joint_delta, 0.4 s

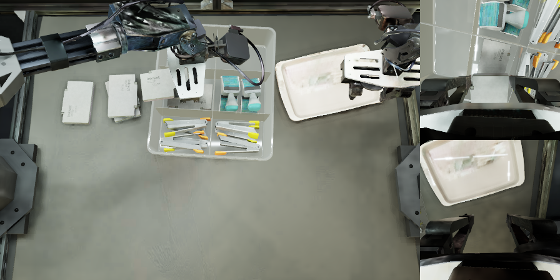R joints -42 -18 39 -2 68 53, 163 -286 127, 0 -1 -100, -6 -100 1, 49. L joints 25 24 -6 2 73 18, 210 63 86, 1 2 -100, -99 -16 -1, 59. Camera -120 -1 850, 26 2 -97, 1 -100 -1

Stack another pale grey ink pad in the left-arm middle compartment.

R500500500500500500501 L473554392497542601476
